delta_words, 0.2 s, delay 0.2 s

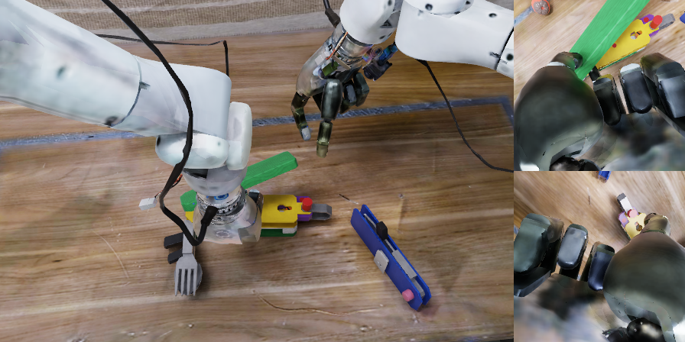R 97 701 546, 5 85 -52, 21 -52 -83, 62, tips -18 -124 248, -16 -198 249, 5 -144 145, 30 -140 147, 46 -147 132. L -60 729 466, 5 56 83, 33 77 -54, 13, tips -43 152 230, -42 176 229, -22 150 141, 1 149 140, 15 160 128. Camera 881, 0 82 57, 100 0 0

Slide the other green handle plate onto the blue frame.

R right 63 down 14 near 4 tipaway 9 ccw 9 tipright 11 open 3t500500500i500500500l500500500 L right 0 close 13i500500500
